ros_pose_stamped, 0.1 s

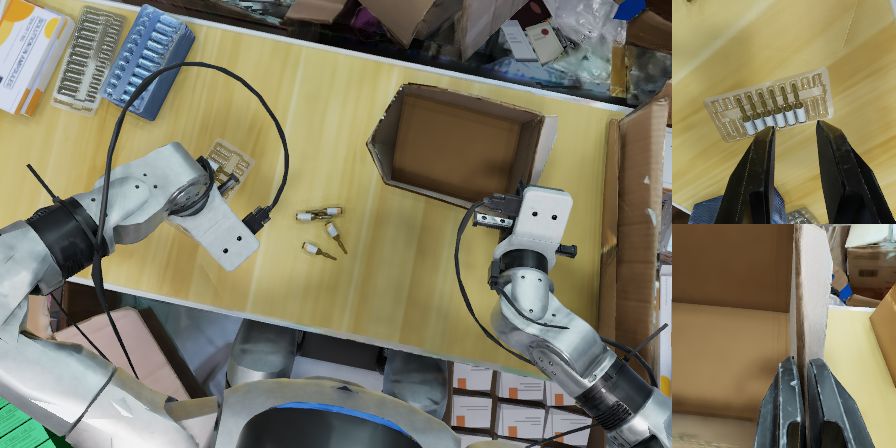R 304 -178 146, 87 -3 -50, 0 -100 7, 3. L 208 196 121, -7 2 -100, -80 60 6, 21. Camera 154 24 866, 9 1 -100, 18 -98 0
right_pose: {position: {x: 0.3038, y: -0.1785, z: 0.1461}, orientation: {x: 0.866, y: 0.017, z: 0.500, w: 0.030}}
right_gripper: {position: 0.0029}
left_pose: {position: {x: 0.2082, y: 0.1959, z: 0.1205}, orientation: {x: 0.446, y: -0.895, z: -0.023, w: 0.027}}
left_gripper: {position: 0.0207}

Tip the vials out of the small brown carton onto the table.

right_pose: {position: {x: 0.3022, y: -0.1939, z: 0.1400}, orientation: {x: 0.881, y: -0.023, z: 0.472, w: 0.028}}
right_gripper: {position: 0.0000}
left_pose: {position: {x: 0.2203, y: 0.1897, z: 0.1244}, orientation: {x: 0.400, y: -0.917, z: -0.008, w: 0.003}}
left_gripper: {position: 0.0204}
